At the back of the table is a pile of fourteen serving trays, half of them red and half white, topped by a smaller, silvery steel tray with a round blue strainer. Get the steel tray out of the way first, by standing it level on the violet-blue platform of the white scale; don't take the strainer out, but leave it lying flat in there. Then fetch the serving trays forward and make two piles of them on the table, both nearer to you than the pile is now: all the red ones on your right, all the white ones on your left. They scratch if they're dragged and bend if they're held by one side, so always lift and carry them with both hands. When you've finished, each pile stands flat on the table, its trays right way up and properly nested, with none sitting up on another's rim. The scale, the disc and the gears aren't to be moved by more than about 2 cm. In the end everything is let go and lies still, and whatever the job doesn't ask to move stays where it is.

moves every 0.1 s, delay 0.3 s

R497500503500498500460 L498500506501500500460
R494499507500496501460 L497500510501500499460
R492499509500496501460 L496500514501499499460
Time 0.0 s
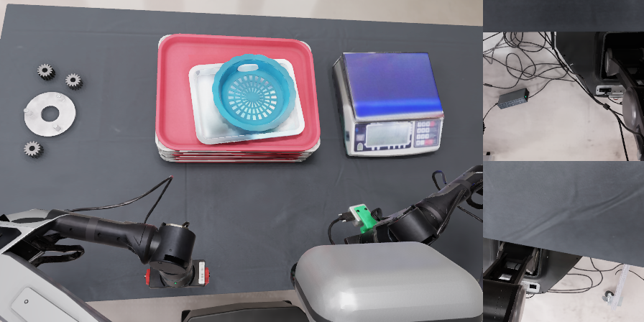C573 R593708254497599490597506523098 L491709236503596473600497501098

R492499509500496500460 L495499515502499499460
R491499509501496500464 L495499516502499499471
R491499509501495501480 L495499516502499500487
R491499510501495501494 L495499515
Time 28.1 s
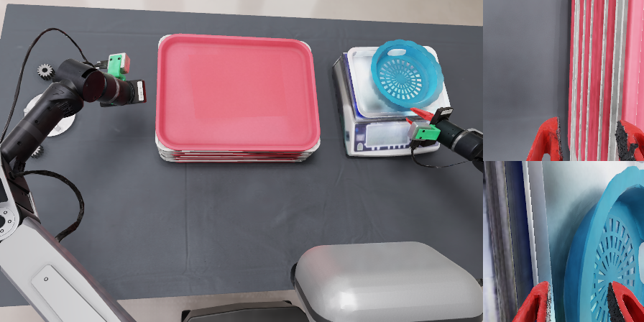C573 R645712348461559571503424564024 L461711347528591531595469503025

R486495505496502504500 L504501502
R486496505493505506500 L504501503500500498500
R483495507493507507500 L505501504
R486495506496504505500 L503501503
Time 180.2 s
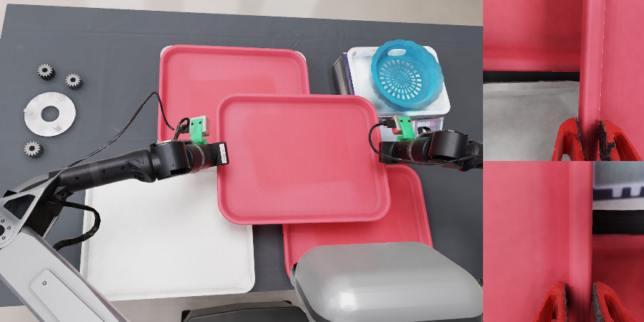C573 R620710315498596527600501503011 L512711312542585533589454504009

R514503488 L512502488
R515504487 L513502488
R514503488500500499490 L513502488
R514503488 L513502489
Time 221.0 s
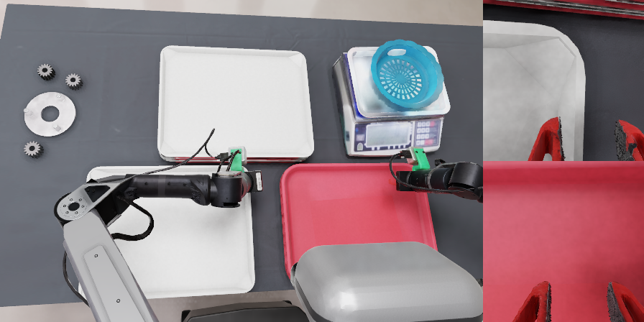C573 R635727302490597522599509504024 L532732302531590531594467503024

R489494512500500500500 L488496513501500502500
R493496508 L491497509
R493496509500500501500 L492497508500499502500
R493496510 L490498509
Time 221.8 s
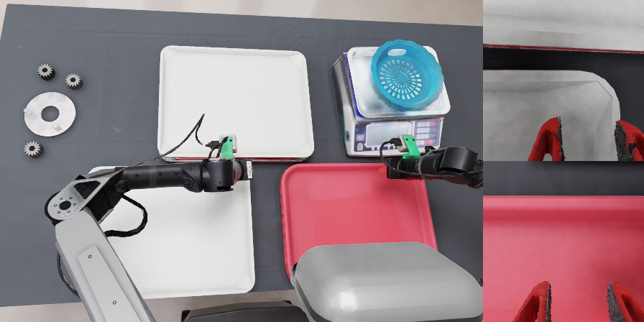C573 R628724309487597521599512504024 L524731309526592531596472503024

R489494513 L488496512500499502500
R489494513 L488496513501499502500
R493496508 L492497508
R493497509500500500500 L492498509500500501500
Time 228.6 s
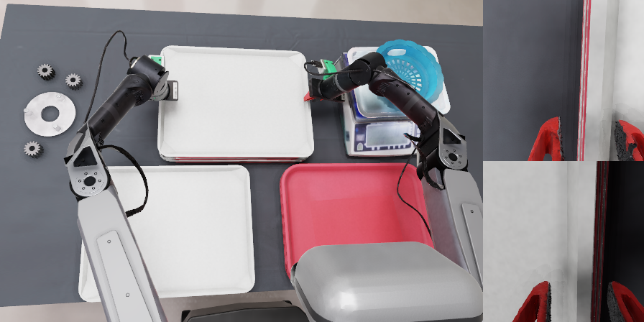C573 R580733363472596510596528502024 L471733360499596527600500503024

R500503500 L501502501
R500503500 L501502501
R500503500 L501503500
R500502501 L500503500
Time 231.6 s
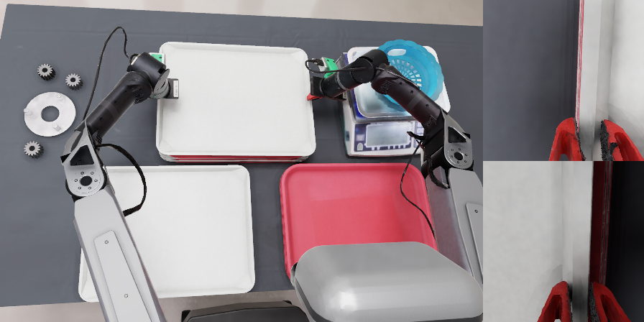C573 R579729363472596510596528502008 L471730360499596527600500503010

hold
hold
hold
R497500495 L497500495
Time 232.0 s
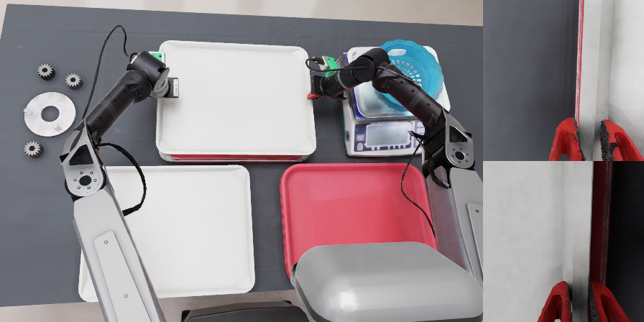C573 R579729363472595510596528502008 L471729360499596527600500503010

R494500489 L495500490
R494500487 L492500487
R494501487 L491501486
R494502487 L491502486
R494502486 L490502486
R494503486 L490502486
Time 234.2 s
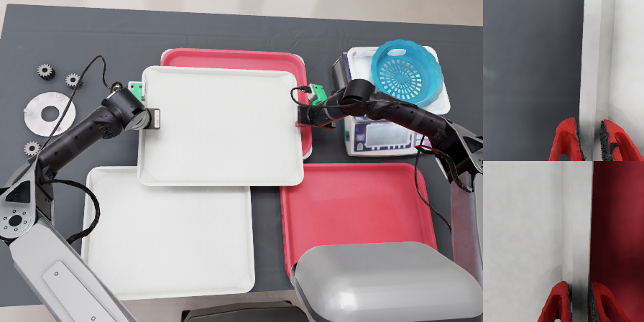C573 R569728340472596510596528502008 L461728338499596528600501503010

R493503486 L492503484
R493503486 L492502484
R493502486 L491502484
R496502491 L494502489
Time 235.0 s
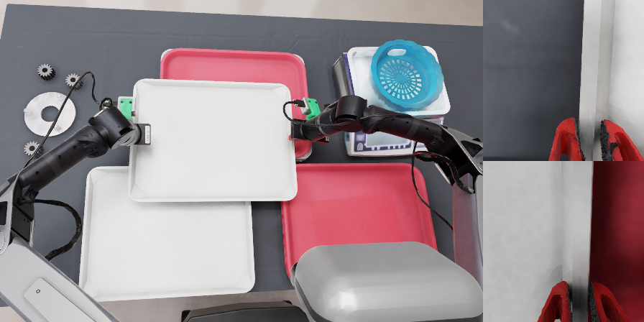C573 R564728330472595510596528502008 L456728328499596527600501503010

R493502487 L492503484
R493502487 L492502484500499500490
R493503487 L492502484
R493503486 L492503485
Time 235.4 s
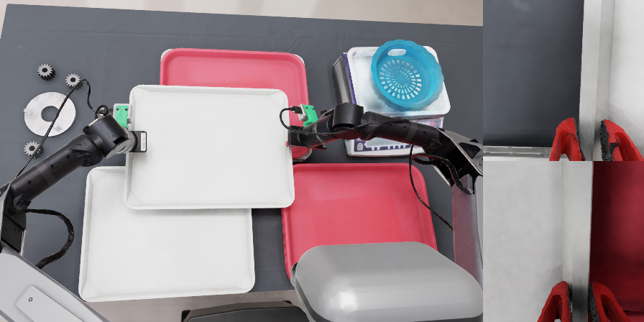C573 R561728325472596510596528502008 L453728322499596527600501503010

R495503491 L494503489
R495502491 L493503489
R494502489 L493502488
R493502486 L491502484
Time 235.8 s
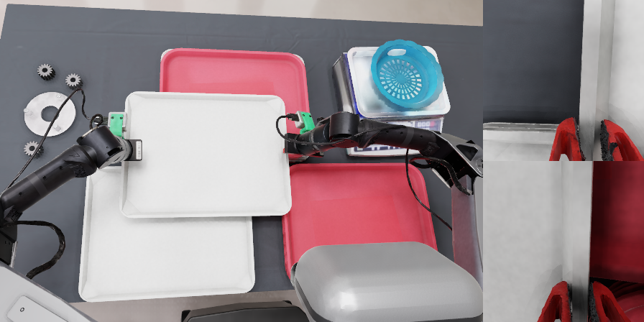C573 R559728320472596510596528502008 L451729317499596527600501503010

R492503486 L491502484
R492503486 L490502484
R492503486 L490503484
R492503486 L490503484
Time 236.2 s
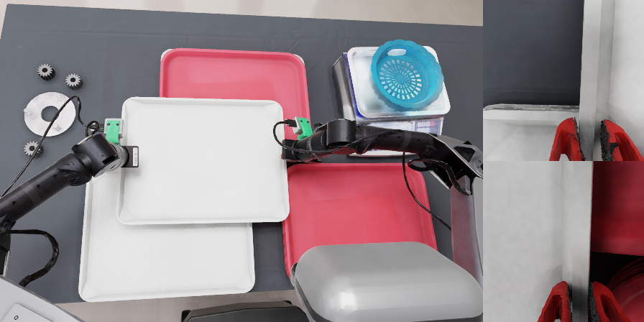C573 R557728315472596510596528502008 L449728312499596528600501503010

R492502487 L490503483
R495502491 L493502488
R495502491 L493502489
R493502489 L492502488
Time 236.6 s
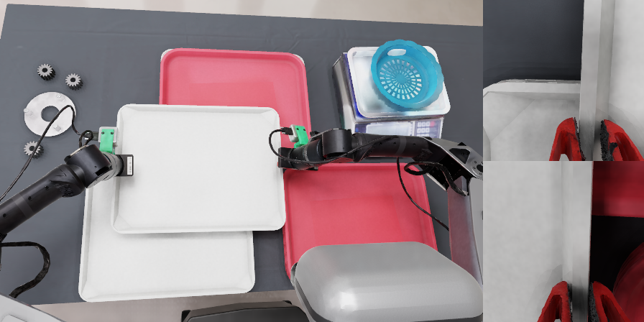C573 R555728310472596510596528502008 L446729307499596528600501503010

R492503486 L491502484
R491503485 L490502483
R492503485499499500493 L490502483
R492503486 L490502484
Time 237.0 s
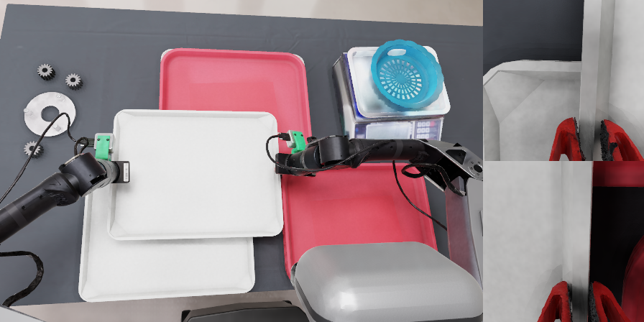C573 R553728306472595510596528502008 L444729303499596528600501503010

R492503486 L490502484
R492503485 L490502484
R494503489 L492502489
R494502489 L492502489
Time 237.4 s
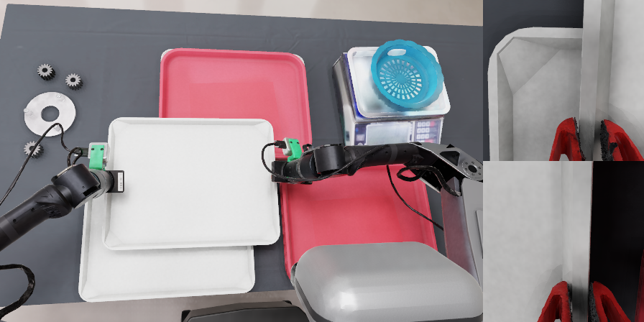C573 R550728302472596509596528503008 L442729298499596527600500504010

R493502488 L492501487
R492502485 L490502484
R492503484 L489502484
R492503484 L490502484
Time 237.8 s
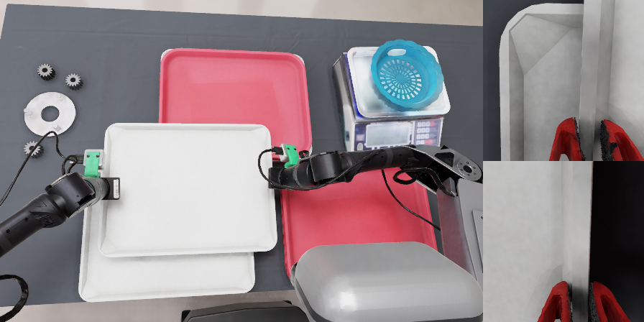C573 R548728297472596509596528503008 L440729293499596527600500504010

R491503484 L489501484
R491503484 L489501484
R492502484 L489502484
R494502488 L492502487
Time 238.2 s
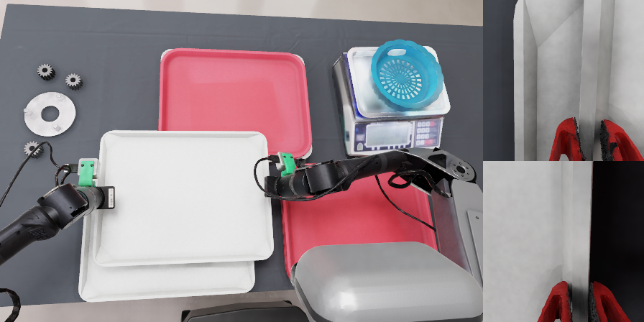C573 R546728291472596509596528503008 L437729288499596527600500504010

R494503488 L492502487
R493503487 L491502486
R491503484 L489502484
R491503484 L489502483
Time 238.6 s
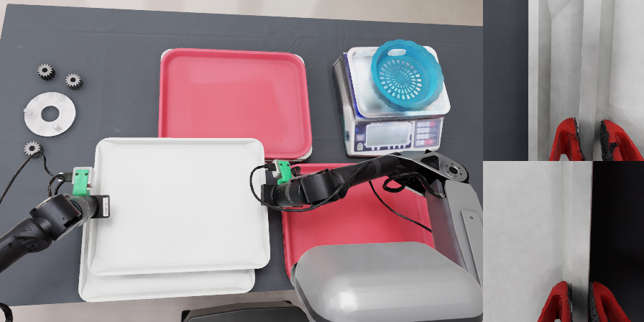C573 R543728287472596509596528503008 L435729283499596528600500504010

R492503484 L489502483
R492503484 L490502484
R492506485 L490505485
R493509486 L491508486
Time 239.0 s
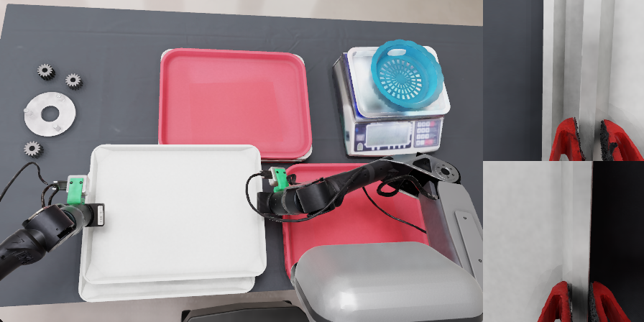C573 R541728282472596509596528503008 L433729278499596527600500504010

R493511486 L491509486
R494511486 L492509486
R494510488 L492509487
R495509489 L493508489
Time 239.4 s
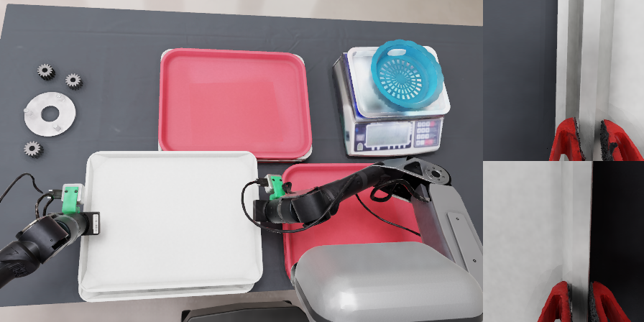C573 R539730278472596510596528503008 L431731274499596528600500504010

R497506492 L494505492
R497507493 L496506494
R498508494 L496507494
R498509494 L496508494
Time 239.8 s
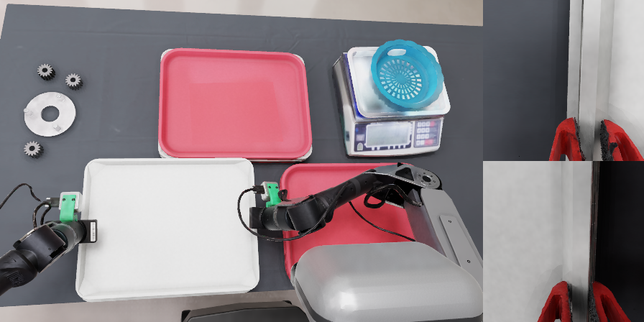C573 R537733274472596509596528503008 L429734270499596527600500504010

R497509495 L497508495
R498507496 L497506496
R498506498 L498506497
R498507499 L498506498
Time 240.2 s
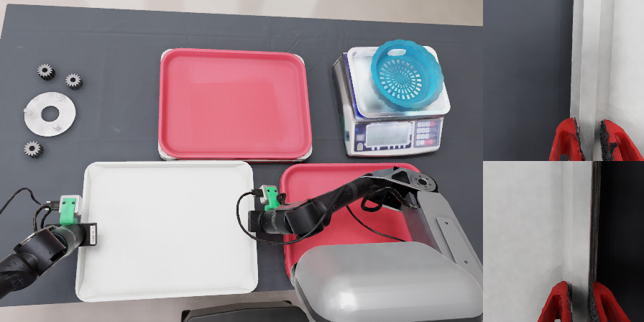C573 R537735272472596509596528503008 L429735269499596528600500503010

R499507499 L498506499
R499507499 L498506498
R499507499 L499506498
R499507499 L499506499
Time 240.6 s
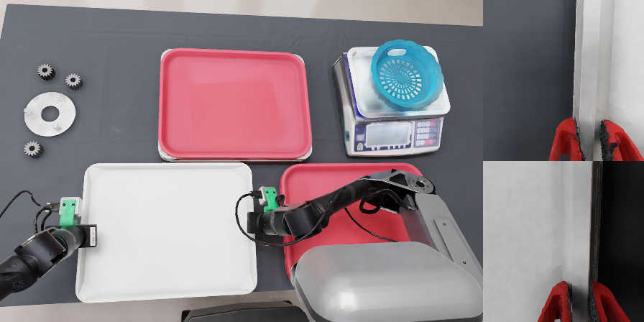C573 R536737272472596509596528503008 L428737268499596528600500503010

R499506499 L499505499
R500505499 L499505499
R500505499 L499505499
R500506499 L499505499
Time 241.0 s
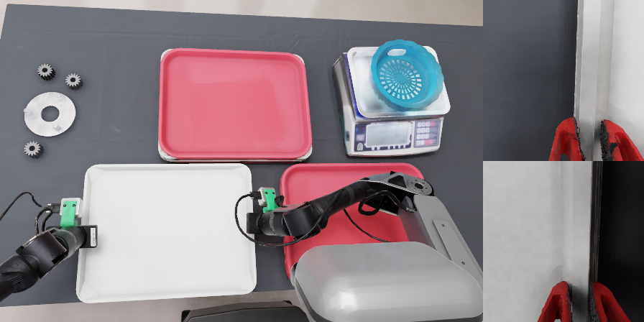C573 R536738272472596509596528503008 L428739268499596527600500503010

R499506499 L499504499
R499505499 L499504499
R500505500 L499505498
R500505500 L499505498
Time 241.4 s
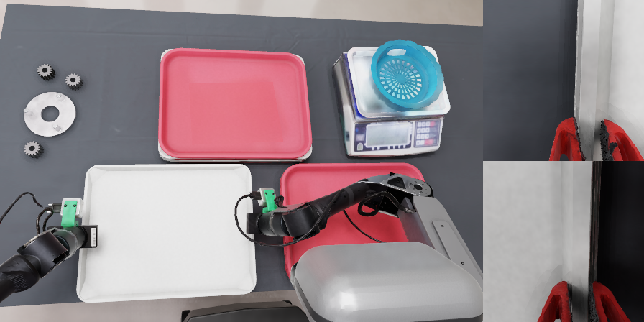C573 R536739272472596509596528503008 L428740268499596528600500503010

R500506499 L499505499
R499506499 L499504499
R499505499 L499504499
R500504499 L499504499
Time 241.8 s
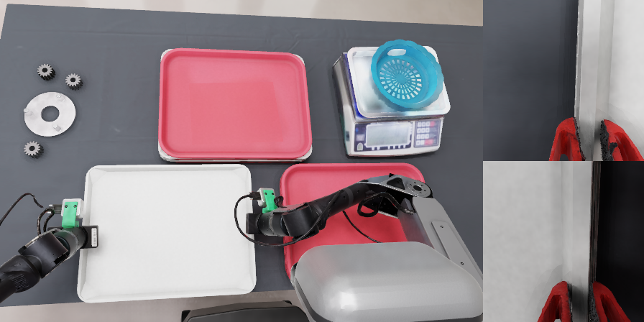C573 R536740272472596509596528503008 L428741268499596528600500504010

R500503500500500500518 L499503499500499500515
R499503499500500500518 L499502499500499500515
R499502499500500500514 L499502498499500500512
R500502499 L500502497
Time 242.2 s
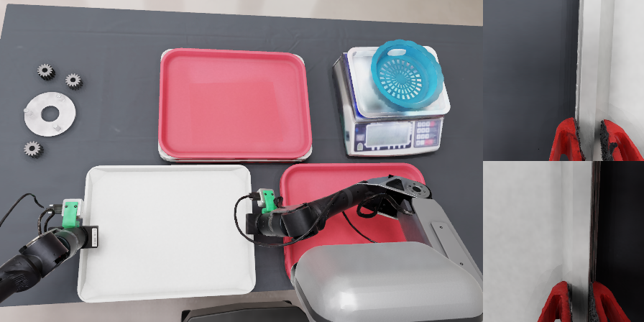C573 R536741272472596509596528503009 L428741268499596528600500504011

L500502498
hold
hold
hold
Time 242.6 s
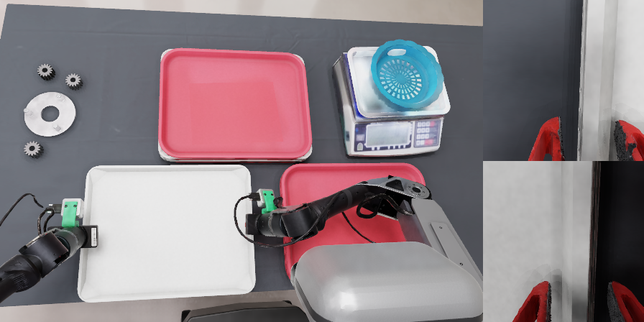C573 R536741272472596509596528503024 L428742268498596528600501504024

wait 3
R500494501 L500494501
R501488502 L501488501
R501485503 L500485503
R503487507 L501488506
R505490510 L503490509
R506493513 L506494512501500499500
R507495515501501499500 L509496514
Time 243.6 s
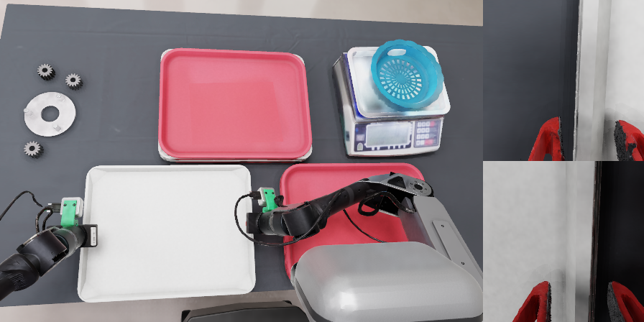C573 R536738272472596509596528503024 L428739268499596527600500504024

R509497516 L509498514501501498500
R508497516 L508498515
R509497517501501499500 L507498515500500498500
R509497517 L508498515
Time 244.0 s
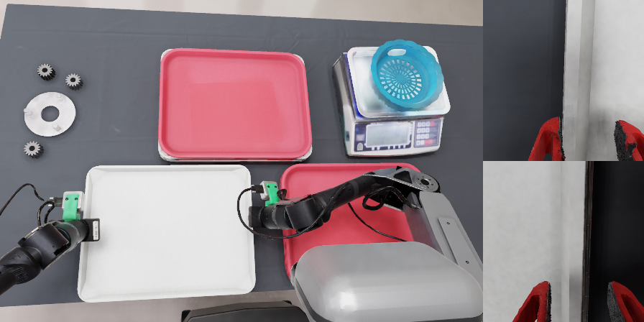C573 R538736277473596510596527503024 L431737272500596527600499504024

R508497516501500499500 L507498515501501499500
R508497516 L508498515501501498500
R506498512 L505498511
R507498512501501499500 L505497512
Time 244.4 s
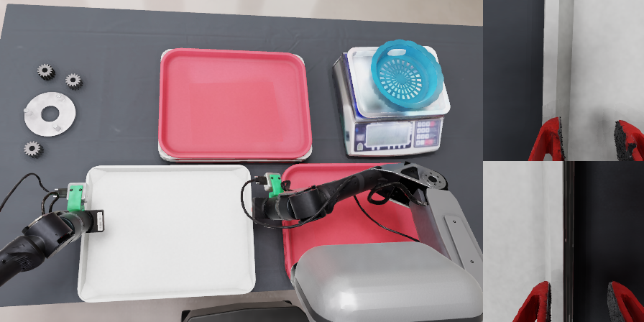C573 R541736283474596511597526504024 L433737278502596527600496504024

R507498512 L506498513500500499500
R508497515501501499500 L508498515500500498500
R508497516 L508498515
R508497516502501499500 L507497515501501498500
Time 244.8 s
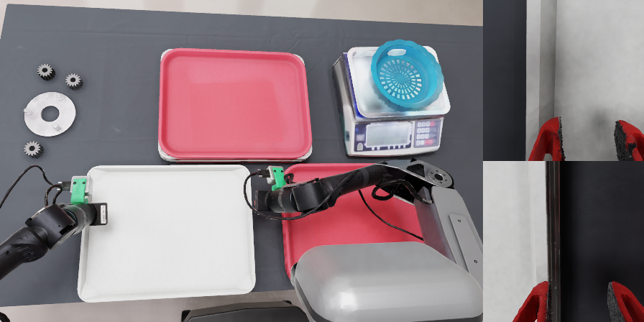C573 R543735287475596512597525504024 L435736282504596527600495504024

R508497516 L507497514
R508497515501500498500 L507498515501500498500
R508497516 L508498515
R506497512 L506498511500501498500
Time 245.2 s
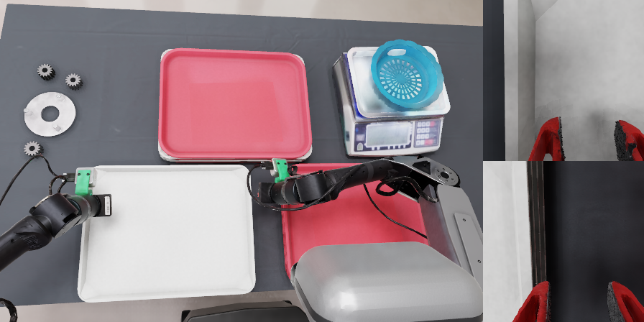C573 R545735292476596514597524504024 L437736286506596527600492504024

R506497512501501500500 L507497511
R507497513501501499500 L506498513501500498500
R508497515501501499500 L508498515501500497500
R508496516502501499500 L508498515
